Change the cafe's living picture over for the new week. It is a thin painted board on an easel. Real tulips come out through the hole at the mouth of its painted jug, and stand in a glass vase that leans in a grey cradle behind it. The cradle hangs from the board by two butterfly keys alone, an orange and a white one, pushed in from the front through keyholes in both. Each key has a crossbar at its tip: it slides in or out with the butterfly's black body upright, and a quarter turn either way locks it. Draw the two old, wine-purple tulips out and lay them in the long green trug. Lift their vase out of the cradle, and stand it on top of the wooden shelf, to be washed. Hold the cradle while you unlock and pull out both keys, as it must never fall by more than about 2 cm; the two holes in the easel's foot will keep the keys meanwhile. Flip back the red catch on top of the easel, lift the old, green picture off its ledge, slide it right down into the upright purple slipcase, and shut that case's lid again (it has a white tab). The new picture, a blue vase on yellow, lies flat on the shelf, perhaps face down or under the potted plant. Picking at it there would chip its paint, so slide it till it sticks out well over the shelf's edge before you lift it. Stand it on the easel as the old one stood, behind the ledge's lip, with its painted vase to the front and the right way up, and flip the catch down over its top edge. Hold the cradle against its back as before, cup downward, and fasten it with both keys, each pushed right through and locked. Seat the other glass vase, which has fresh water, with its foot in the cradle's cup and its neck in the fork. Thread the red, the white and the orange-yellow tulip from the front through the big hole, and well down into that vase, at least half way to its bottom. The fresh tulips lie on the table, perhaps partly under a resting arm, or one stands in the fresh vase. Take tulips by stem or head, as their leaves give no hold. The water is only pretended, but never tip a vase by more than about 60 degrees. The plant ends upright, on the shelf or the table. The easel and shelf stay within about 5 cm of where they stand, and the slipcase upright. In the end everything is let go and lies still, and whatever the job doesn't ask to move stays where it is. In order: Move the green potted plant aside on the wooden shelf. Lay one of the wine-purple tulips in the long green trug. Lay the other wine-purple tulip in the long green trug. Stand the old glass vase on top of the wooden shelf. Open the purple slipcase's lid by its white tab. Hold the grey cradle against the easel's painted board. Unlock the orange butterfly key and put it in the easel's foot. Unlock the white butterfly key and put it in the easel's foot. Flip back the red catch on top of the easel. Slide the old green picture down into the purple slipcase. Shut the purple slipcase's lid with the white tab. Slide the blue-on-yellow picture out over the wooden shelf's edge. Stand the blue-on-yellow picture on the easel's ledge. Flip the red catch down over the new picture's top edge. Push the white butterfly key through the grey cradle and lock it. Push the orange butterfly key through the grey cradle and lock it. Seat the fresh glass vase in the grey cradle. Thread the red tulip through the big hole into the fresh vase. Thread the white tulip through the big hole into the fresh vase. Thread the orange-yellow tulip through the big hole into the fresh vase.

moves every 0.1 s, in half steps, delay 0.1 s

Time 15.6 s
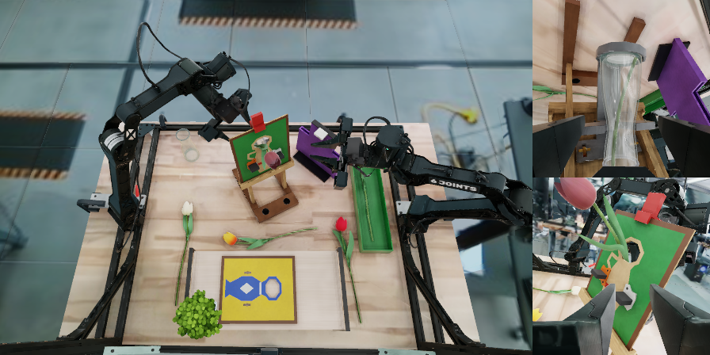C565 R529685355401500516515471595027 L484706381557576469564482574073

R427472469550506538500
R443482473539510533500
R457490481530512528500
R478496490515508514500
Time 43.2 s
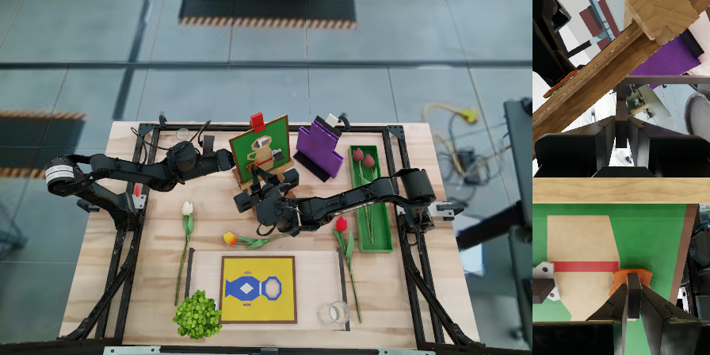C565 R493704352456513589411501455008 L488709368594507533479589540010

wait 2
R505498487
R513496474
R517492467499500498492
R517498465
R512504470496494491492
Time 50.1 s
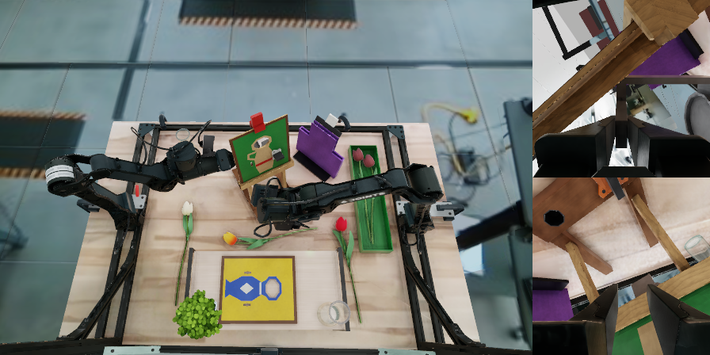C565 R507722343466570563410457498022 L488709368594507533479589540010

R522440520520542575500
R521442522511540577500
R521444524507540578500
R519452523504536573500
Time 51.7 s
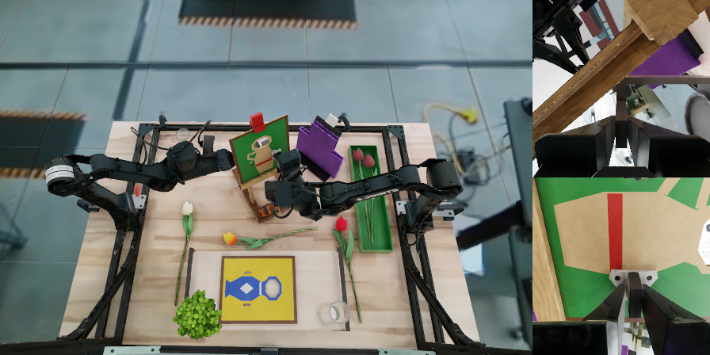C565 R510704362462521590489402519010 L488709368594507533479589540010

R502502501500500500492
R500500500500500500492
R500500500500500500492
hold
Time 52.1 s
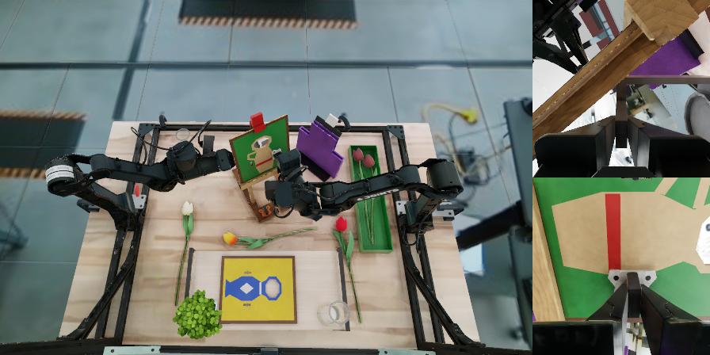C565 R510704362462521590490402519008 L488709367594507533479589540010

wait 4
R500500500509496482492
R501502498518492463492
R500502500530486440492
R501500498538484425492
R502504499542482416492
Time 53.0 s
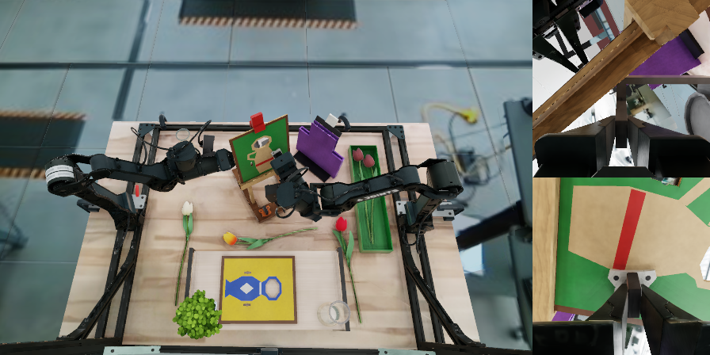C565 R510704362462519590462408503008 L488709368594507533479589540010

R501502498542482416492
R500502500542482416492
R500502500543480414492
R501502498539482419492
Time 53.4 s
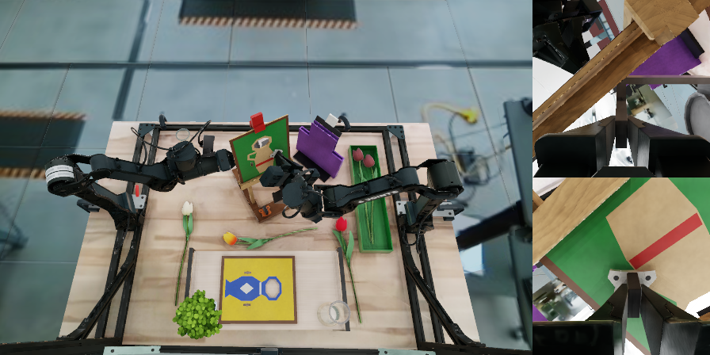C565 R510704362459514590420447472008 L488709367594507533479589541010

R502504501536484427492
R500504500526488447492
R500502500518492461492
R502502501509496482492
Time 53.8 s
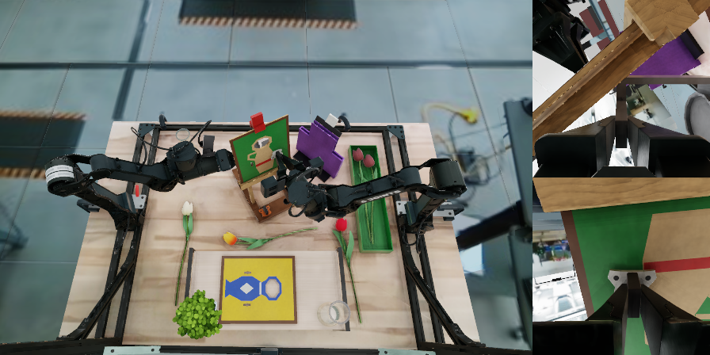C565 R510704362455514588411495456008 L488709367594507533479589540010

R501502502504498493492
R503502495
R507498487
R506502491
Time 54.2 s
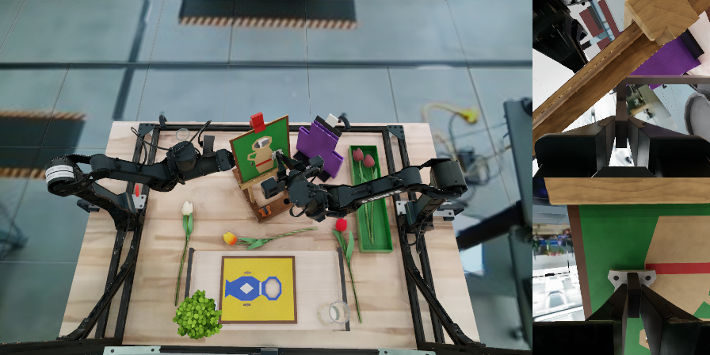C565 R510704361455513588411500454008 L488709367594507533479589540010

R503502497
hold
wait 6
R507498487
R515494475
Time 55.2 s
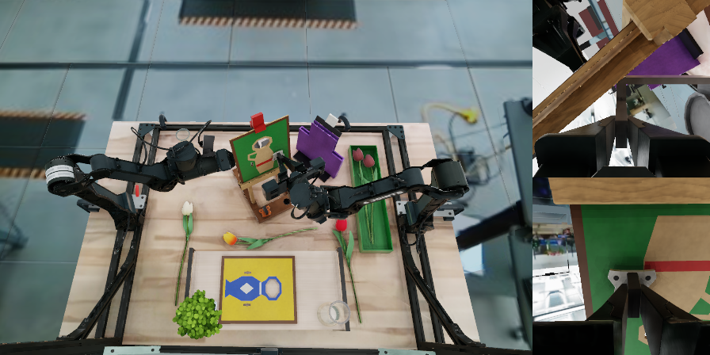C565 R511704360455513588411501454008 L488710368594507533479589540010

R519496468
R517494465
R514498471495496495492
R508506477493492488492
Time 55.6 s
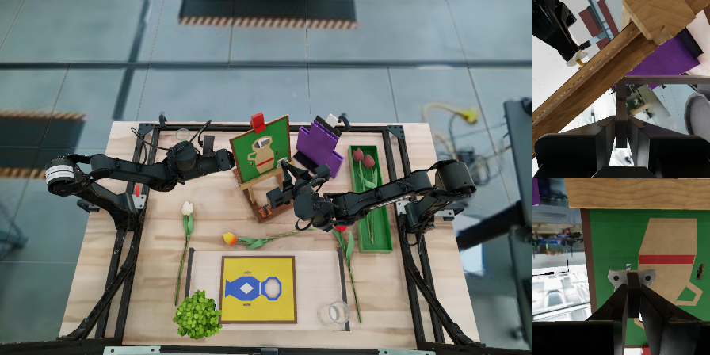C565 R514703353454514588411502454008 L488710368594507533479589540010

R506530479485482471492
R505550474476474457492
R507572473456474447492
R506580477441482448492
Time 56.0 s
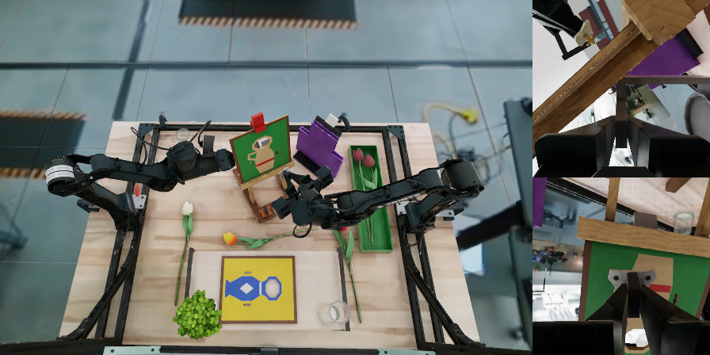C565 R516711348450538578420515441008 L488710368594507533479589540010

R506584483430496453492
R504586486423508455492
R502580492421520463492
R502574494422532467492
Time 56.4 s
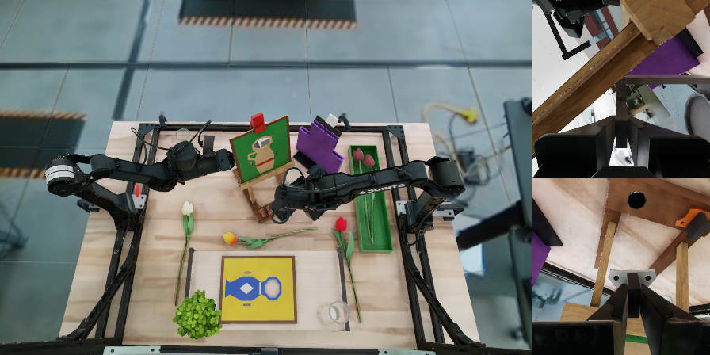C565 R518728345470583547424509435008 L488710368594507533479589540010

R503560495435532473492
R503548495448528478492
R503538497469518486492
R499532498481512493492
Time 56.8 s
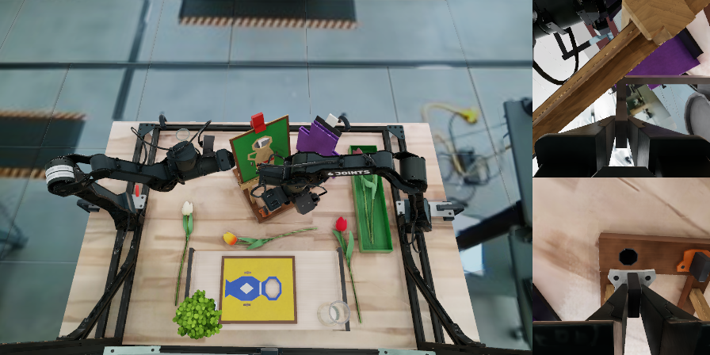C565 R519740344494599512413500451008 L488710368594507533479589540010

R498534499493506496492
R498534501
R499522502
R498506499
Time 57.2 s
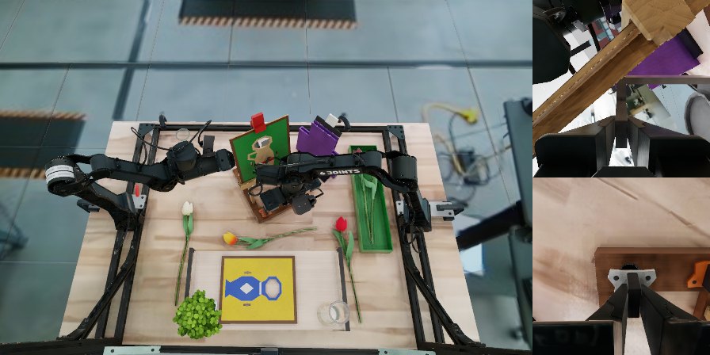C565 R519746344497600507411500455008 L488710368594507533479589540010

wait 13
R500502500
R499506502
R499508502
R501510502
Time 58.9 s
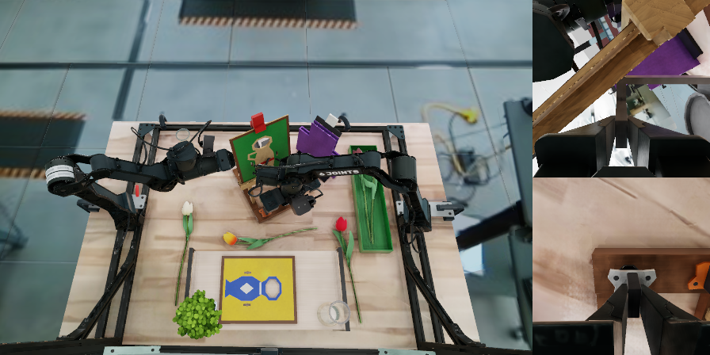C565 R519747344497600507411500455008 L488710368594507533479589540010

R502512501
R502512501
R502510501
R500510500
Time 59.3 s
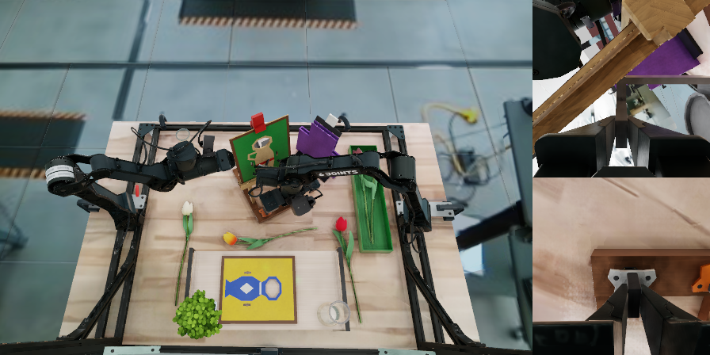C565 R519749344497600507411500455008 L488710368594507533479589540010

R500510500
R500512500
R502508501
R502508501
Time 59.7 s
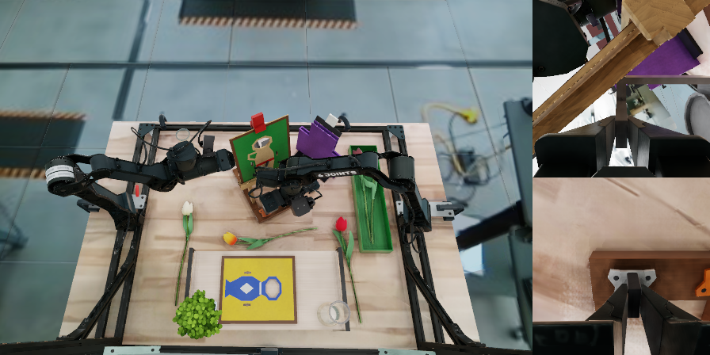C565 R519750344497600507411500455008 L488710368594507533479589540010

R501510498
R502512501
R502510501
R500500500
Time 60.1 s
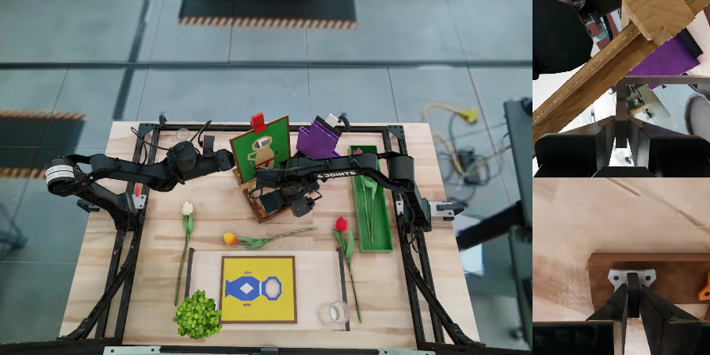C565 R519752344496600507411500455008 L488710368594507533479589540010

R500500500
hold
hold
hold
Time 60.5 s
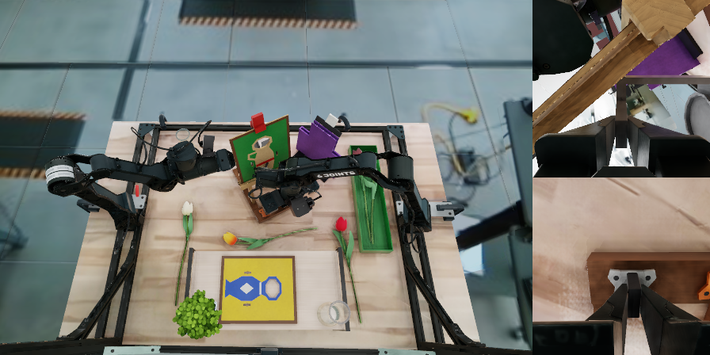C565 R518752344497600507411500455008 L488710368594508533479589540010

hold
R500502500500500500516
R500502500499500502516
R502502499500500500513
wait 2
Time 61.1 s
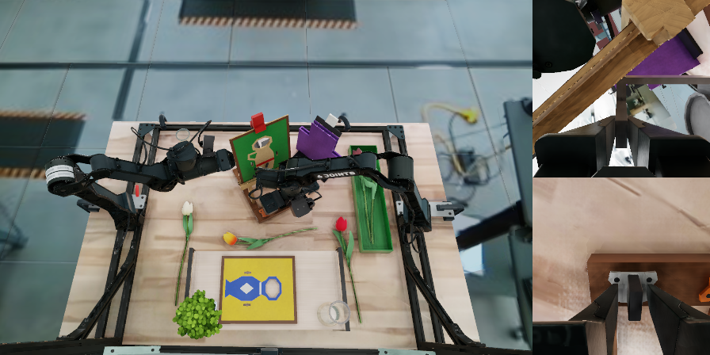C565 R519752344497600507411500455022 L488710368594508533479589540010

hold
hold
R501476498
R503452497
R501448496499502502500
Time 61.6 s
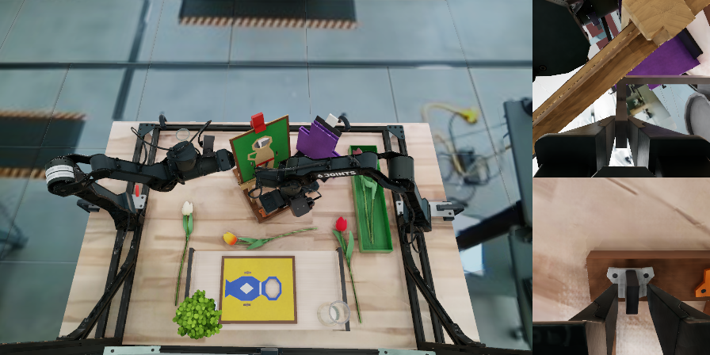C565 R518749344496600507411500455022 L488710368594508533479589540010

R501456498499506504500
R496462501499518510477
R493460504500528515477
R488444505495548526488
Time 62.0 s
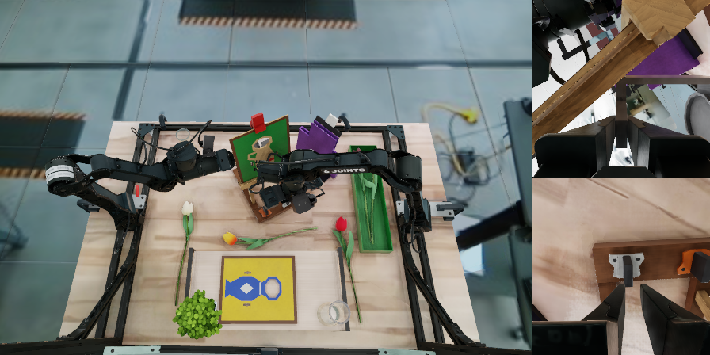C565 R518740344493599507408496462006 L488710368594508533479589540010

R486428507491562535500
R484414506482568545500
R484408506477568548500
R484404504470564550500
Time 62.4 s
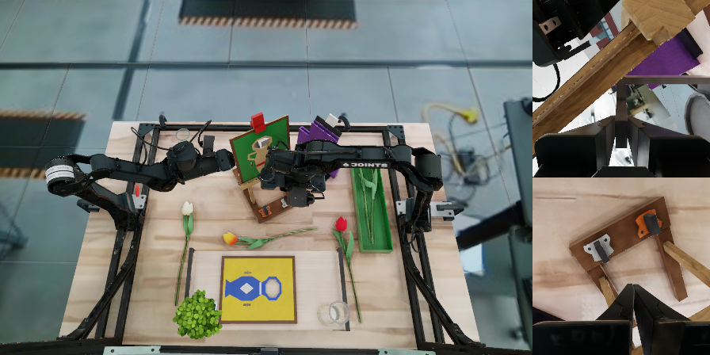C565 R515725345471595508404471504000 L488710368594508533479589540010

R485402502466558551500
R485398502460554552500
R484398504453550552500
R486398507449544553500
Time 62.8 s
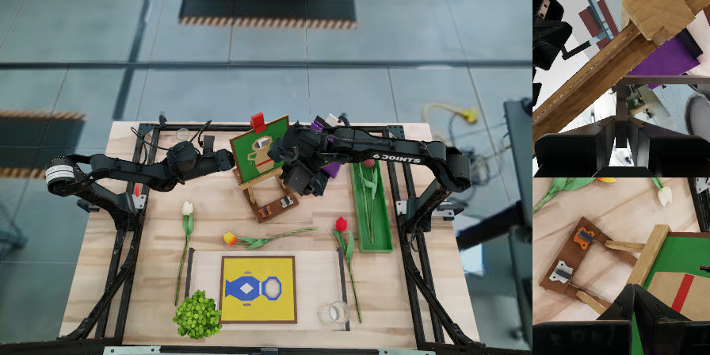C565 R511705346442581505431447549000 L488710368594508533479589540010

R484398506445540552500
R483402510440536548500
R482402514438534548500
R478410521433530543500
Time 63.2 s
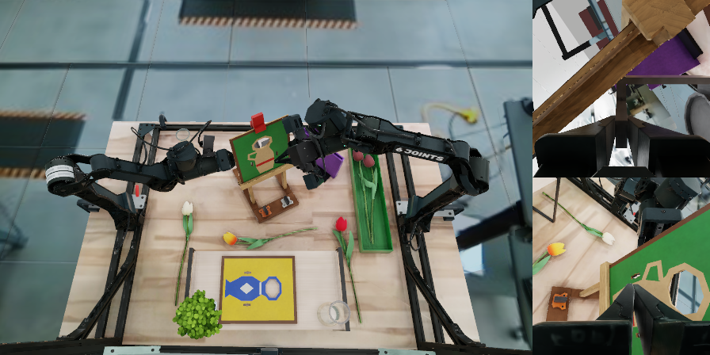C565 R507684349417556499469456584000 L488710368594508533479589540010

R476414527430526540500
R474430530429520533500
R472442536432516530500
R472466536449510520500
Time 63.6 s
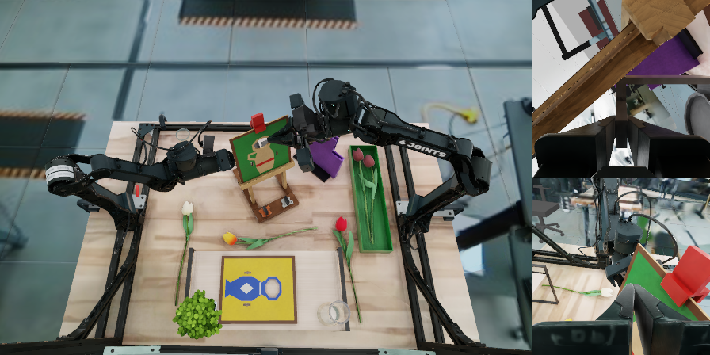C565 R502669355405531495494497600000 L488710368594508533479589540010

R478482536466506512500
R481500532484502504500
R482508530493500502500
R489508518
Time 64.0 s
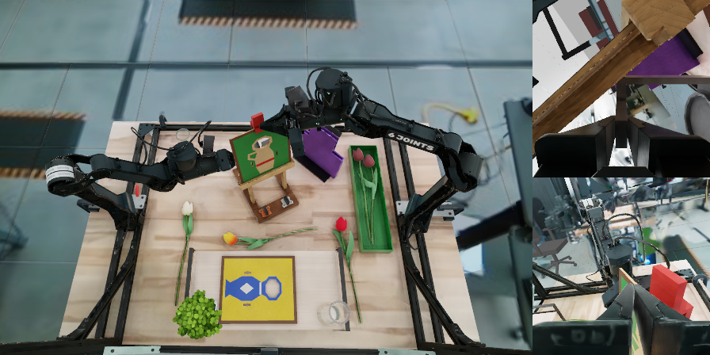C565 R497666362403523494498518598000 L488710368594508533479589540010

R496502507
hold
hold
hold
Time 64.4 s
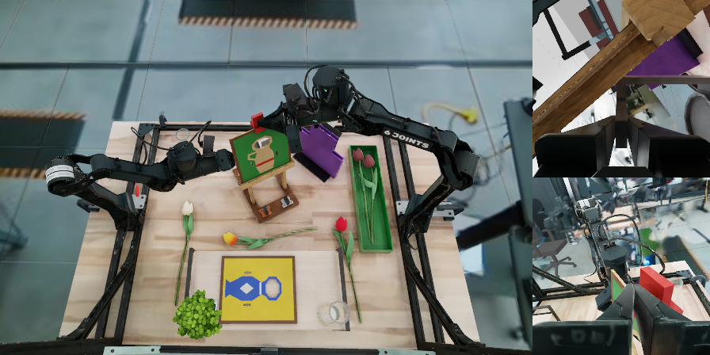C565 R497666364403522494498518598000 L488710368594508533479589540010

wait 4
R494498517
R484496531
R479494540
R481492541
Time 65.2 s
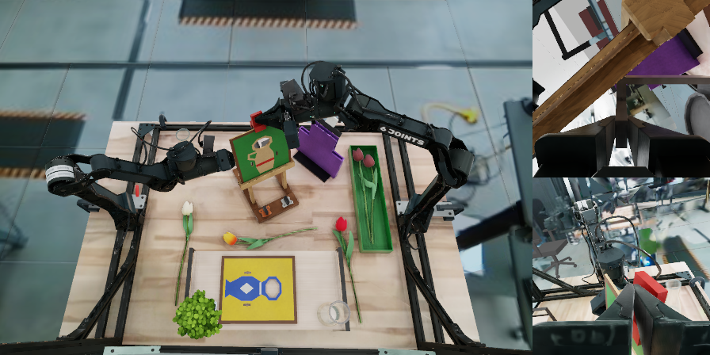C565 R494666367403522493497518598000 L488710368594508533479589540010

R481504543
R481508541
R483514535
R486516529
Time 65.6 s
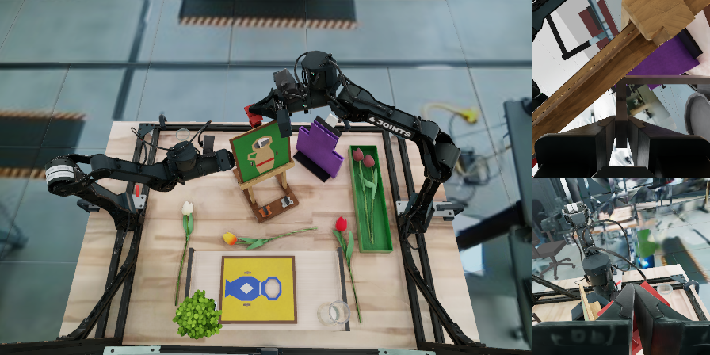C565 R491666375403522493497518598000 L488710368594508533479589540010

R492516516
R496510507
R522490495
R547470485
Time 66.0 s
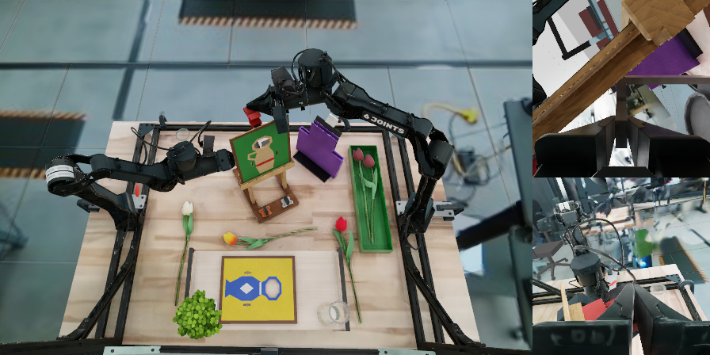C565 R490668379403522494498518598000 L488710368594508533479589540010

R552466482
R547464485
R525486492
R509494496
